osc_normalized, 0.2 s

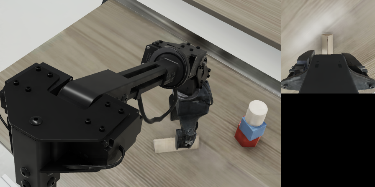R 315 67 52, 1 0 -100, -63 -78 0, 47. Camera -9 -154 595, 47 45 -76, 69 -72 0

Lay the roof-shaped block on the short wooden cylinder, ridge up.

[-0.005, 0.002, -0.016, -0.004, 0.002, 0.007, -0.86]
